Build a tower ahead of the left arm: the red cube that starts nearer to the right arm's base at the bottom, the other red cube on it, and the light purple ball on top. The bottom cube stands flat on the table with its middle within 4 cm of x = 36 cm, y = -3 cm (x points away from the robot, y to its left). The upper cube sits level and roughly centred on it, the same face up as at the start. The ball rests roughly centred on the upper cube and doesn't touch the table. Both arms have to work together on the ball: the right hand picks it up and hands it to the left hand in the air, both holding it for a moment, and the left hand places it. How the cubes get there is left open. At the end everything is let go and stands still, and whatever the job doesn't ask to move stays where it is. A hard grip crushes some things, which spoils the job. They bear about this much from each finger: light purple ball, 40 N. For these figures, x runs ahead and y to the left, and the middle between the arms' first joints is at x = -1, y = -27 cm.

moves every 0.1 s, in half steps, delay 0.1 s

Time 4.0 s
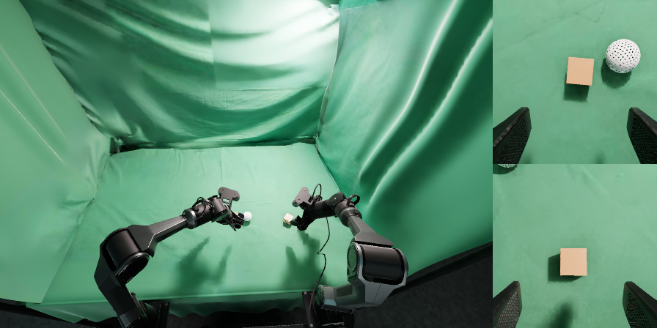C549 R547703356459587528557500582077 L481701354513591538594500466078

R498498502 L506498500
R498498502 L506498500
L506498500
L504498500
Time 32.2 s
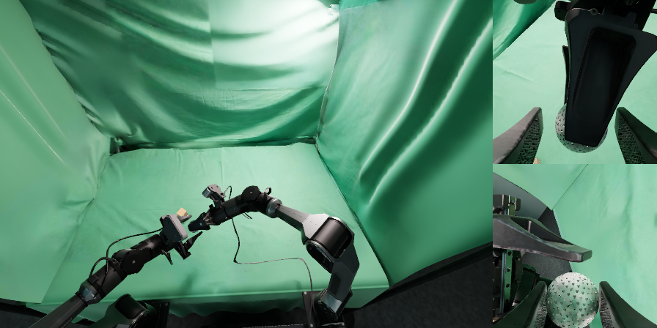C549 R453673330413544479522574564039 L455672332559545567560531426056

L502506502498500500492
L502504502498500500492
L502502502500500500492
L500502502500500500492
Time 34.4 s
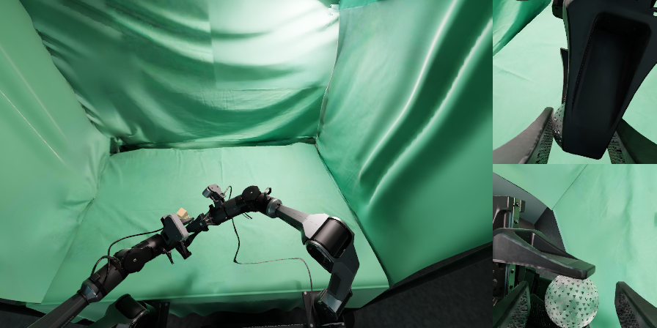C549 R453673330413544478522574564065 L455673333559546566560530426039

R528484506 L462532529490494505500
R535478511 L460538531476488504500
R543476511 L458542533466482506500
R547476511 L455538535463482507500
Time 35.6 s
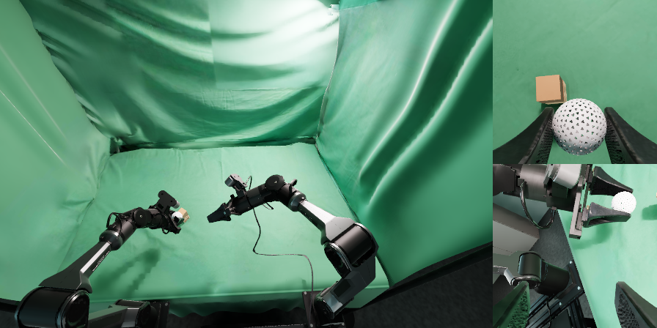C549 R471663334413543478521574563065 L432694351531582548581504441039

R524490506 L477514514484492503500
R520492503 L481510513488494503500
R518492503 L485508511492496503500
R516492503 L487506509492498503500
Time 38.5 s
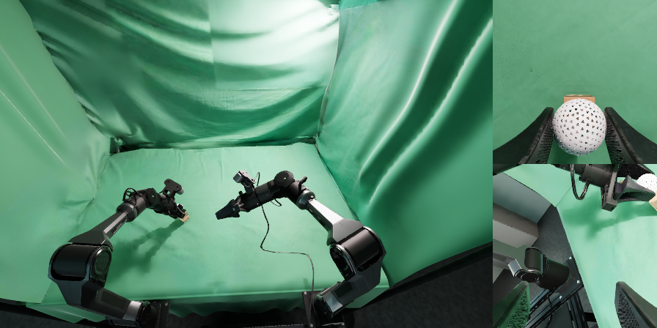C549 R477661335413544478522574563065 L430701364525589537585498448039

L506514504
L506516500
L506516498
L506514496
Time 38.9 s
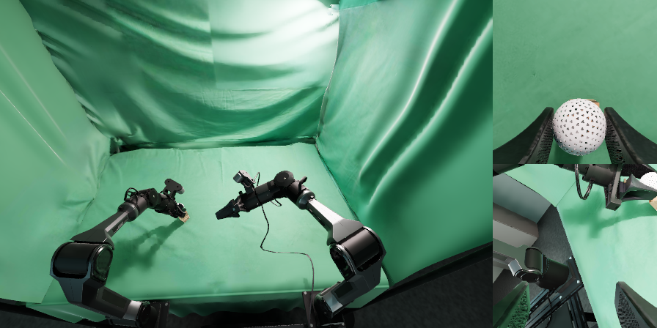C549 R477661335413544478522574563065 L430702365524589539586499448039

L506512494
L506510494
L506510494
L506508496
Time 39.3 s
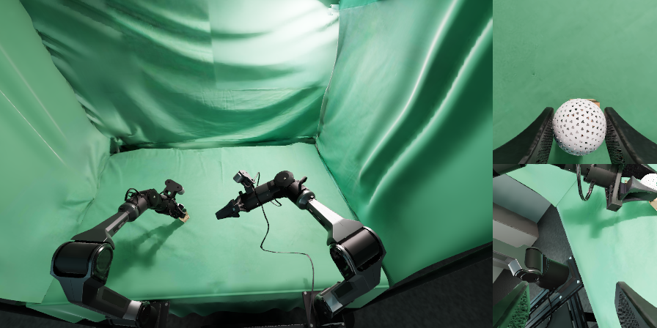C549 R477661335413544478522574563065 L430703365524589539585499448039

L504504498
hold
hold
L500500500498500500515
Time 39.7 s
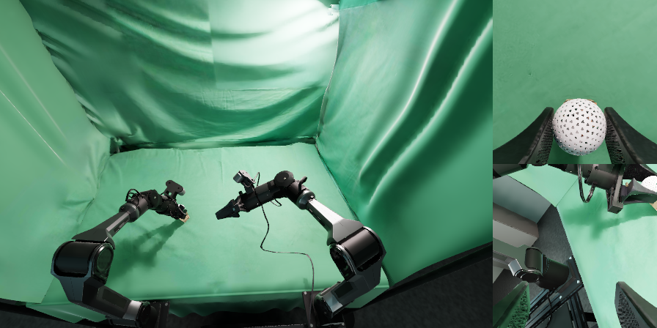C549 R477661335413544478522574563065 L430704364525589538585499448039

L500500500498500500515
L500500500500500500509
hold
hold
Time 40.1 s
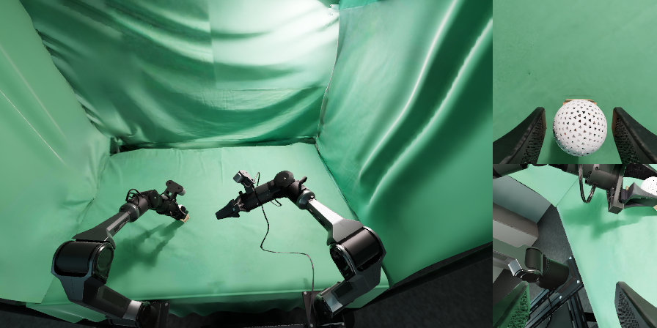C549 R477661335413544478522574563065 L430704364525589538585499448053

hold
L495478492
L489460483
L480426469500500500512
L471400460502498500512
L467394460502498502515
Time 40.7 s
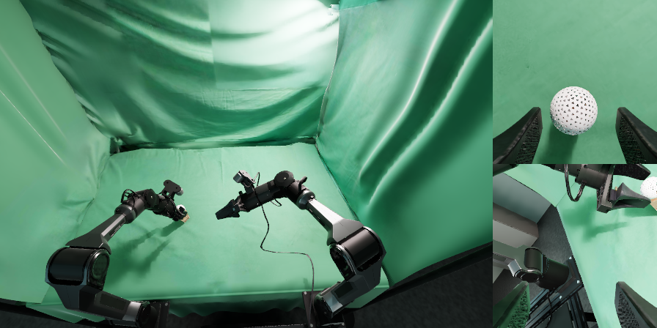C549 R477661335413544478522574563065 L429698361526589537585497447062

L465398461502498502510
L474434474502498502505
L483464487
L488484495
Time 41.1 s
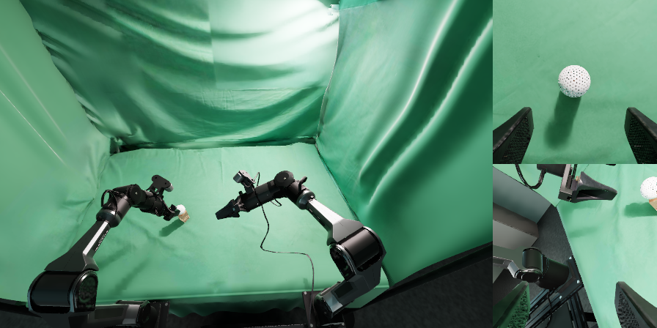C549 R477661335413544478522574563065 L426685356526589537585497447074

L490488499
L490488501
L490488501
L492490501
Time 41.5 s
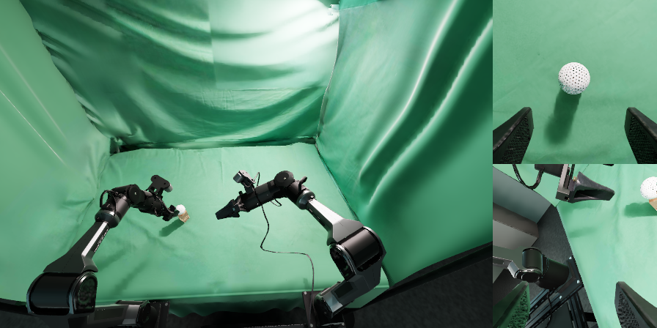C549 R477661335413544478522574563065 L425684355525589537585498447074

L496494502
hold
hold
hold
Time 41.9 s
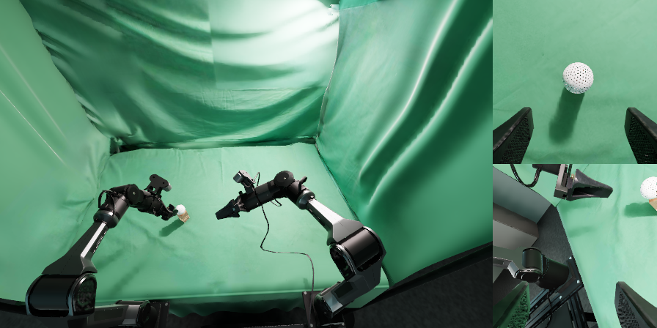C549 R477661335413544478522574563065 L425683355525589538585499448074

hold
hold
hold
hold
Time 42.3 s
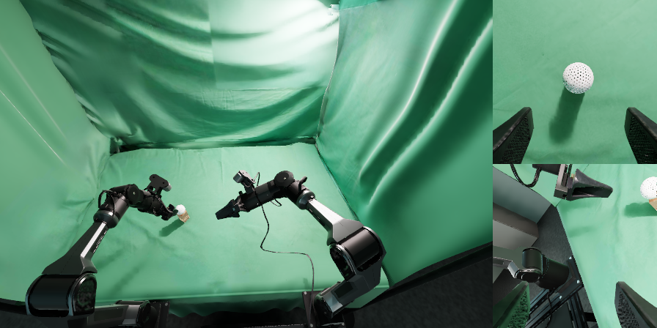C549 R477661335413544478522574563065 L425683355525589538585499448074

hold
hold
hold
hold
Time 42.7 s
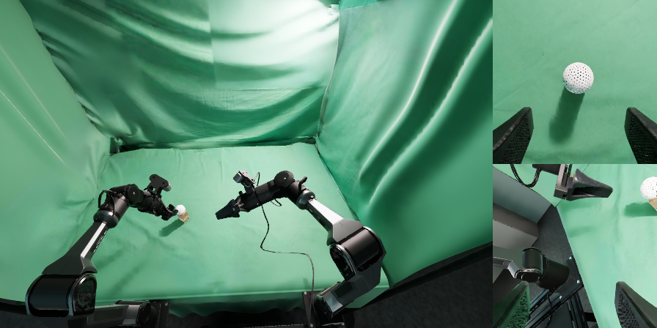C549 R477661335413544478522574563065 L425683355525589538585499448074

hold
hold
hold
hold
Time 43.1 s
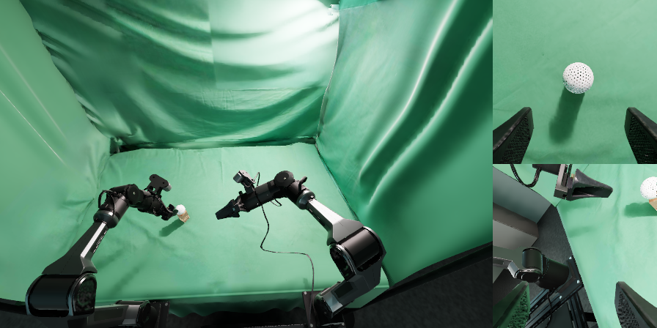C549 R477661335413544478522574563065 L425683355525589538585499448074

done
